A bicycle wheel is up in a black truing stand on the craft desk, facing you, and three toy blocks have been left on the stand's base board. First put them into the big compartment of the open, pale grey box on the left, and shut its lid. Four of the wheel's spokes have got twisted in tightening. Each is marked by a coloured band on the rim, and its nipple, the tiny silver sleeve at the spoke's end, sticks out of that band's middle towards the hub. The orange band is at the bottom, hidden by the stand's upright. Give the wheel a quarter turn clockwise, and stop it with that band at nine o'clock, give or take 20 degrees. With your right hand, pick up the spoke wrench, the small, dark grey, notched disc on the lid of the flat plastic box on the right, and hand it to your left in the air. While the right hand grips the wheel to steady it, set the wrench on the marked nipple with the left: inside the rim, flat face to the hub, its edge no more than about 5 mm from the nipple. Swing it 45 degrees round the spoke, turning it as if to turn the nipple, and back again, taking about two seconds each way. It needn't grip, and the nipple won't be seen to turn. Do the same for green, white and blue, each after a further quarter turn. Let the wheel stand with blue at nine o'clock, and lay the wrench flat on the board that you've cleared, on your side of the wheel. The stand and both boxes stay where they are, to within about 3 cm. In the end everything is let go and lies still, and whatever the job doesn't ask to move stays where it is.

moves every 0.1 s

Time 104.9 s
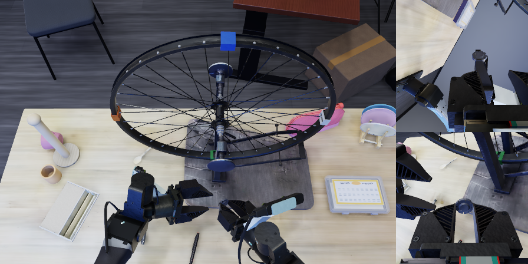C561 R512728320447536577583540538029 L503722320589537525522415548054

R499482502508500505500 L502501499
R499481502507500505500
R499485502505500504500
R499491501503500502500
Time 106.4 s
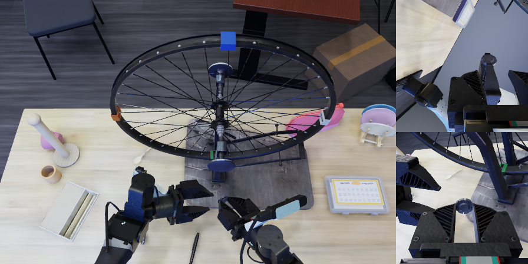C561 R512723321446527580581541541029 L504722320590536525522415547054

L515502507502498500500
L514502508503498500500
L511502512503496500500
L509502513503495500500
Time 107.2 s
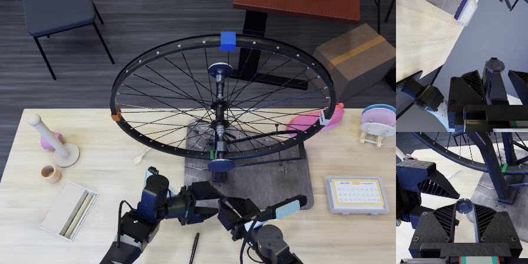C561 R512723321446527580581541541029 L511725320590536522523415547054

L506499511502496500500
L506500511502496500500
L506500510502497500500
L505500510502497500500
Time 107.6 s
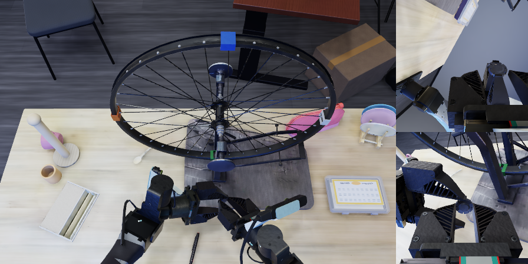C561 R512723321446528580581541541029 L514726320591537521523415547054

L502499510502496501500
L500497509503496501500
L499496509503496500500
L499496509503496500500
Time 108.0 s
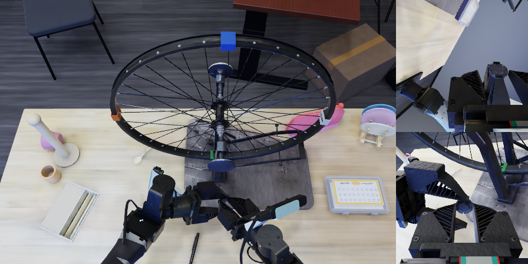C561 R512724321446528579582541541029 L515726320590537522523415547054

L499496509502496500500
L499497507502497500500
L499498505
L499498503
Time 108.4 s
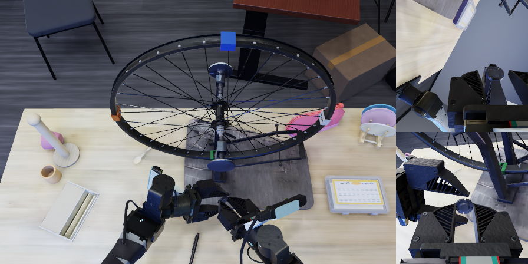C561 R512724321446528579582541541029 L514726322590537525522414547054

L500498502501500500494
L500499501500500500494
L500499501500500500488
L500499501500500500488
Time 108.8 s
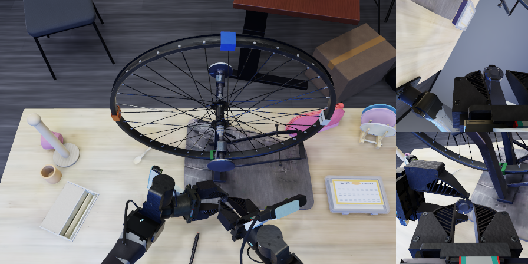C561 R512724321446528579582541541029 L514726322590537525522414546043

L500499501500500500488
L500498501500500500488
L500498500500500500488
L500498500500500500488
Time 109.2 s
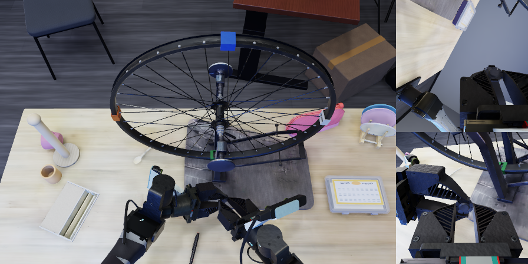C561 R512724321446529579582541541029 L514726322590537525522414546031

L500498500500500500488
L500498500500500500494
L500498500500500500488
L500498499500500500494
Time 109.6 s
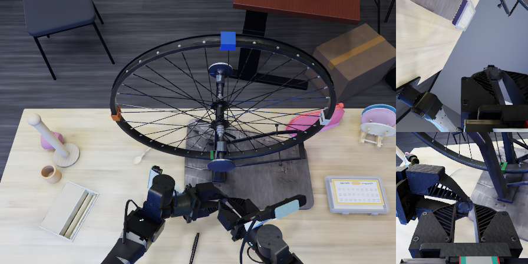C561 R512724321446529579582541541029 L514726322590537525522414547029

L500499499500500500494
L500499499500500500494
L500499500500500500504
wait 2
R500498500500500501517
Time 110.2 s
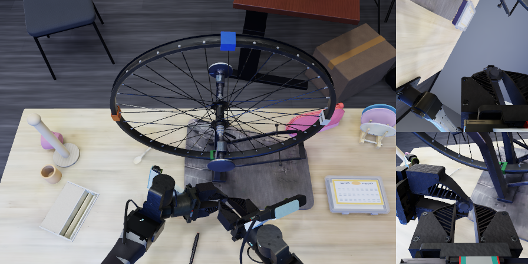C561 R512724321446529579582541541032 L514726323590537525522414547028

R500499500500500501517
R500499500500500501510
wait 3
R505502491498500499500
R511505482497500497500
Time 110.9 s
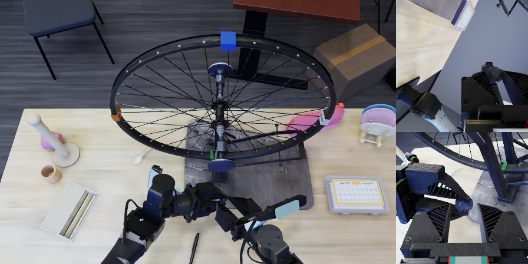C561 R512724320446528579581541541044 L514725323590536525522414546028

R520501476498501496500
R525499473499502495500
R524502478502503489500
R521505484505505483500
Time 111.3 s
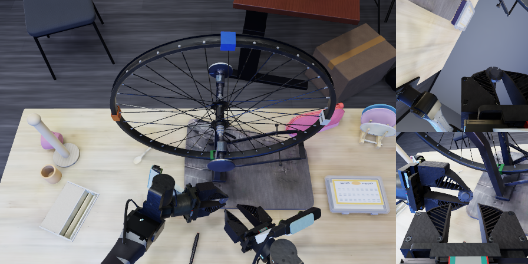C561 R517719314446525581581541542044 L514725323590536525522414546028

R517502492508505478500 L492502500504502507500
R515495498511505475500 L485503501508505514500
R517481506513506474500 L480497504514507519500
R518469509515506474500 L476493508517507521500
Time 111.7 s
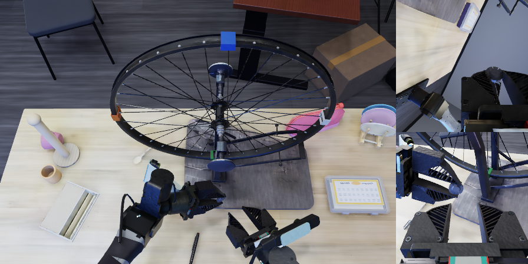C561 R520716312453526585588519543044 L512722323587543526532413538028

R518461512515507475500 L474498508517507522500
R517464514514507475500 L473504507516507524500
R517467516512507475505 L472506506515508525500
R517467516511506476505 L471504507515508525500
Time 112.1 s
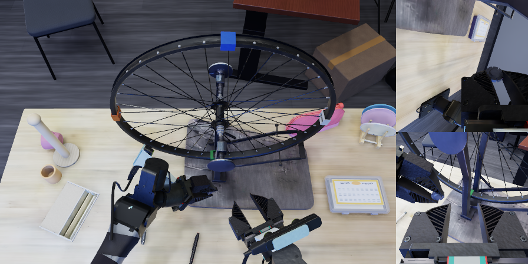C561 R523704315461521590592498540046 L506718326580552529548415522028

R518465517510507478500 L471502507515508525500
R520463518510507479500 L471502507515508525500
R519464517510508480500 L471502507515509525500
R519464517510508480500 L470501508514509525500
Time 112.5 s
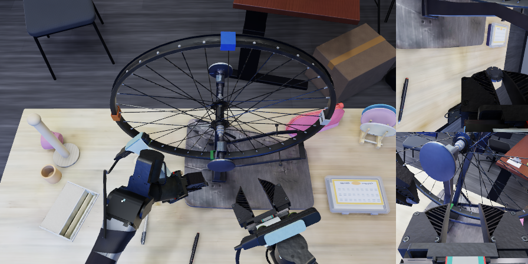C561 R527690322469515594591477534049 L499713330569563535567426501028

R517464517509507480500 L469500509514509525500
R518462518509508480500 L469499509514509525500
R518461517510508481500 L470499508514509525500
R517463517509508480500 L469498509513509526500
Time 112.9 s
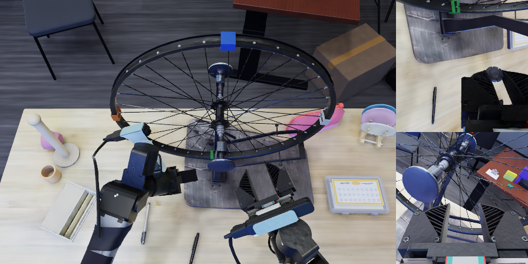C561 R529680327476511596588462527049 L492709333559569541579441486028

R517463517510509481500 L469497510513509526500
R517458517511509482500 L468496511513509526500
R516457517511509482500 L468496511513509526500
R516454517512509482500 L468495511512509526500
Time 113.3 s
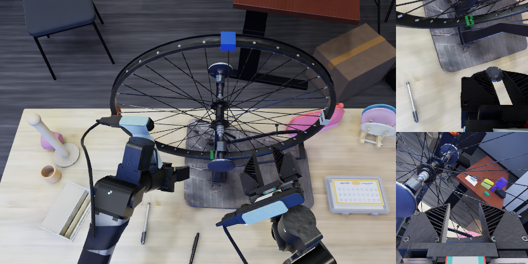C561 R533668334484505599581443516049 L485704336546574549589465470028

R515451517513509483505 L468493512512509527500
R514451517513509483505 L467492513511510527500
R513452518513509483500 L467491513511510527500
R513452518513509483500 L466491513510510527500
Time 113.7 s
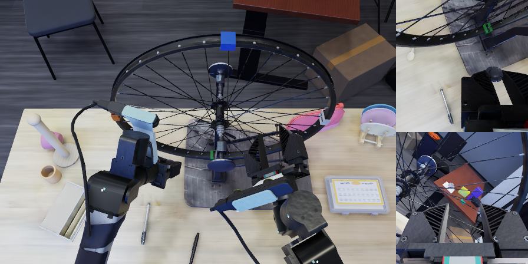C561 R535657339489497599573432506053 L478699340536575555591487460028

R513452518513509483500 L467491512510510527500
R512452517513510483500 L467490513510510527500
R510452517513509483500 L468489514509510528500
R509453518513509483500 L468488515509509528500
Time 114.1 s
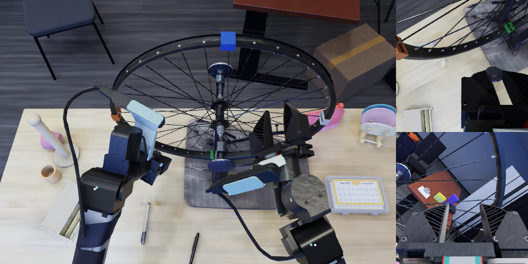C561 R537642347495486599560420492053 L470693344523574563585516450028

R510455519513509484500 L469488515509509528500
R508456520513509484500 L468488514508509528500
R506461518511508486500 L468487515508510528500
R505464517509507489500 L469486516508510528500
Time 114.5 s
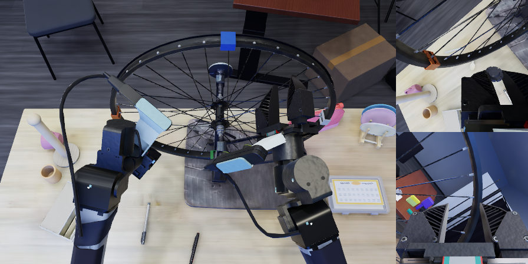C561 R539630354500475597548415478053 L463687348512570570574541446028

R504476510506505492500 L471487515507510529500
R504486504504503495500 L473487515506509529500
R503494501502502497500 L475487515506509529500
R503496501501501498500 L475488515506509529500
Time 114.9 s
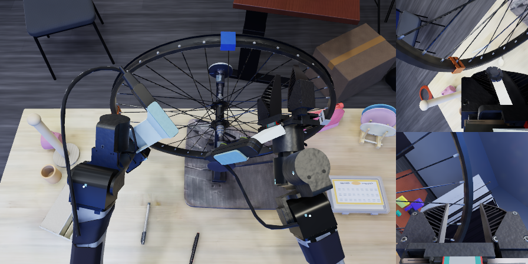C561 R539626355501472596544414474053 L457682352504566575558560444028

R503496501 L480494512504506522500
R503497501 L481492513504506521500
R501497501 L483489515506506520500
R499499501 L485488516506505518500
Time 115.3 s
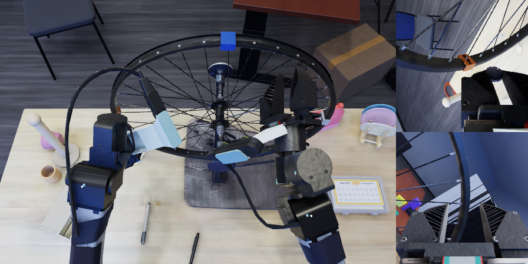C561 R540625355502471596543414473053 L452681353497564577537572441028

R499500502 L486487517507505518500
R498501502 L487487516507504518500
R499501501 L487487517508504519500
L488489515507505521500
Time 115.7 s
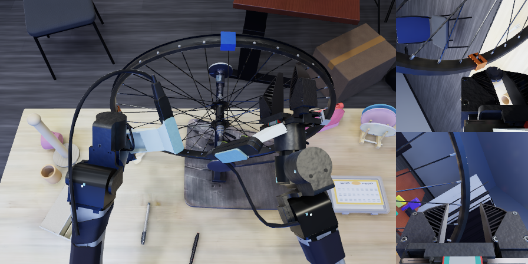C561 R540625356502471596543414473053 L450679355493560579524578443028

L489491513507506524500
L493491508507507522500
L495489504507506520500
L498484503508505514500
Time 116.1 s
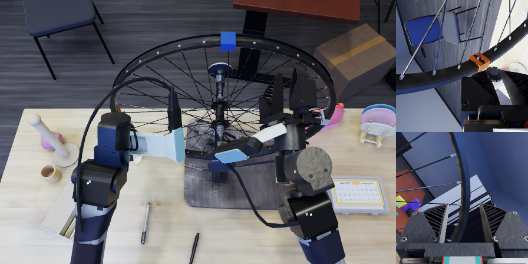C561 R540625356501471596543414473053 L448682357486558580502581441028

L499483503508503509500
L497486503507501505500
L498488503506500503500
L498490502505499502500
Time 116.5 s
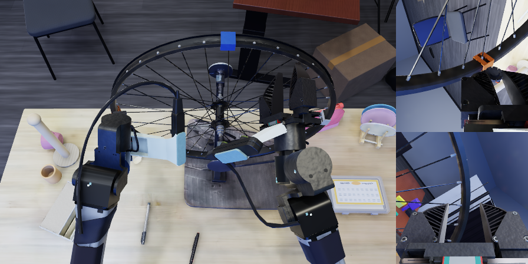C561 R540625356501471596543414473053 L448681357485556582497582443028

L498490502505499502500
L499491501505499501500
L499493501503500500500
L500496501
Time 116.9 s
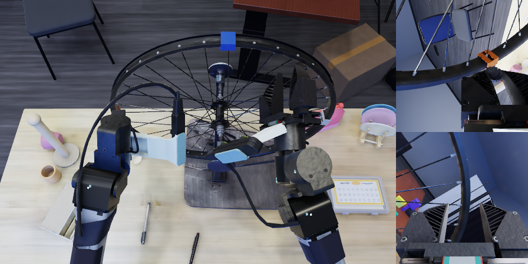C561 R540625356501471596543414473053 L447679358484552584496584446028

L500498501
hold
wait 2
R503500508500500501500 L501500501
R507498517499499503500 L501501501
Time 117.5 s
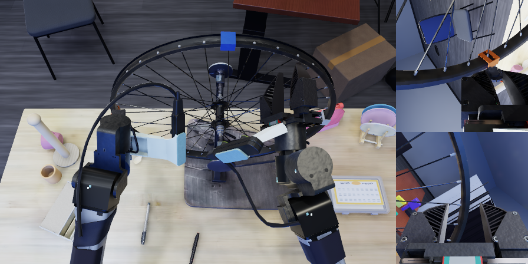C561 R540625356501471596543414473053 L447678358484552584496584447028

R507497524499499503500 L502501501
R504501529498499503500 L502501501
R498507524497498502500 L502501501
R495507522497498501500 L502502501
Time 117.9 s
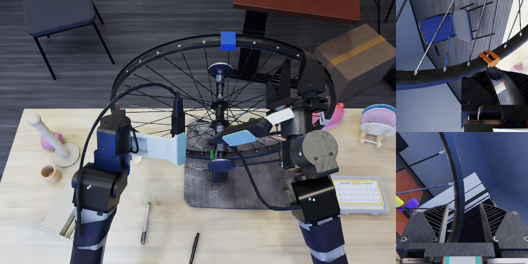C561 R544623362503470595544415472053 L447678358484552584496584447028

R496504519 L502502501
R497501515 L502502501
R496502513499499500494 L503502501499499500500
R494503513499499499495 L503503501
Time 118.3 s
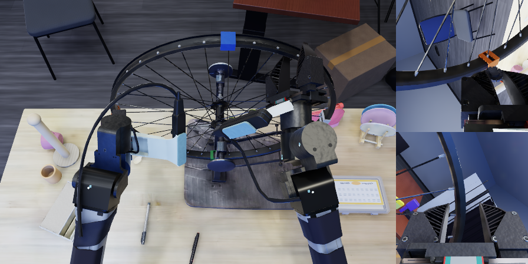C561 R544622365503470595544415472051 L448678358484552584496584447028

R493502511499499499488 L502503501
R492503510499499498489 L500504502
R492504507498499498488 L499504502
R492505506498499498491 L499505502
